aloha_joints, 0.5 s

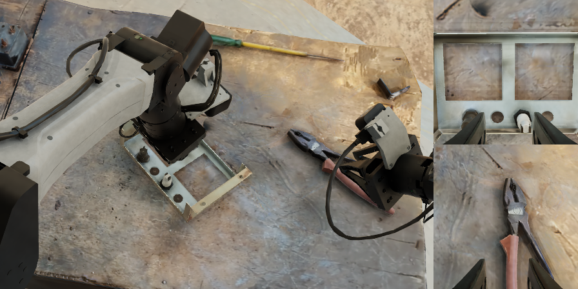R joints -27 91 49 -29 -41 -62, 328 -268 77, 51 48 -72, 68 -73 -1, 32. L joints -31 114 92 -59 3 19, 353 10 88, 10 -13 -99, -76 -65 1, 36. Camera 7 -12 759, 46 -6 -89, -2 -100 5
[-0.536, 1.995, 1.606, -1.026, 0.061, 0.332, 0.37, -0.463, 1.596, 0.848, -0.500, -0.715, -1.078, 0.33]

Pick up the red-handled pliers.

[-0.550, 2.080, 1.556, -0.890, 0.052, 0.324, 0.36, -0.485, 1.672, 0.774, -0.356, -0.718, -1.086, 0.32]
